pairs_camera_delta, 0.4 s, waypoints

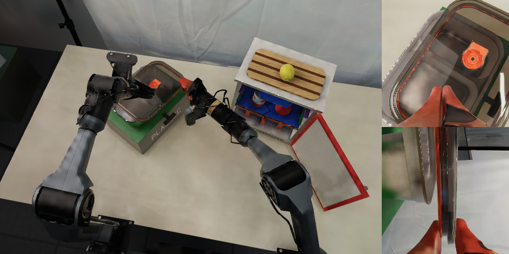R -26 -146 918, -72 -61 32, -2 -44 -90, 14. L -174 -120 830, 9 -15 98, 99 15 -6, 0. Camera 970, 0 -43 -90

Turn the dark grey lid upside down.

R: position x=+3 y=-6 z=-10 rotation rx=+1.0 ry=-0.9 rz=+0.4 grip=-14
